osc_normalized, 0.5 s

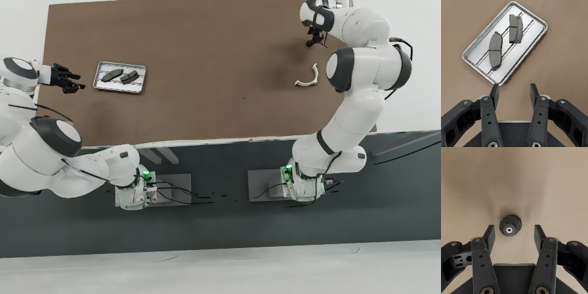R 620 -490 47, 1 0 -100, 100 7 1, 55. L 388 571 148, 24 -44 -86, -88 -47 0, 50. Camera -177 -17 1162, 24 0 -97, -5 -100 -1

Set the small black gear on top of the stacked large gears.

[-0.002, 0.000, 0.282, 0.000, 0.000, 0.000, -0.26, 0.000, 0.000, 0.000, 0.000, 0.000, 0.000, -0.14]
